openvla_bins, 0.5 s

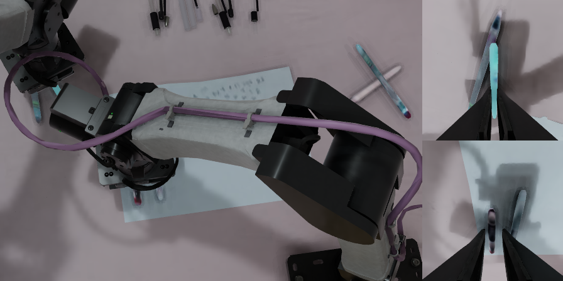R -112 46 848, -11 28 95, 98 -13 15, 27. L -250 -99 874, -15 23 96, 83 -50 25, 7. Camera 851, 12 -27 -95

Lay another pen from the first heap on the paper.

132 122 105 128 128 128 78 130 121 102 128 128 128 0
